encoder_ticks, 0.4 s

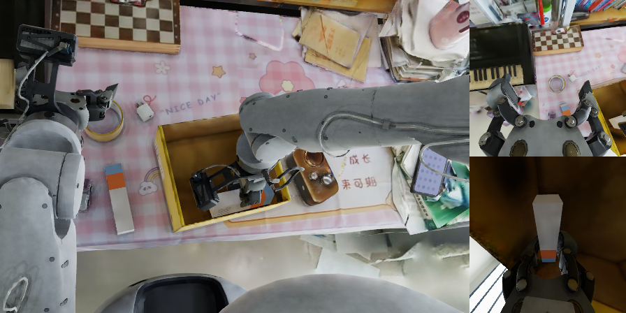R joints 16 -93 -59 -82 11 -34 39, 293 -69 50, -33 -7 -94, 93 17 -33, 34. L joints 88 -84 -94 -126 78 -6 -64, 462 258 238, 81 -9 -57, -12 -99 -1, 121. Camera 155 192 870, 26 -29 -92, -9 -96 27
2232,992,1377,1119,2169,1665,2488,34,3050,1095,976,614,2937,1981,1320,121

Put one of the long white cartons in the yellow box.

2207,996,1385,1137,2156,1666,2496,0,3050,1095,976,614,2937,1981,1320,121
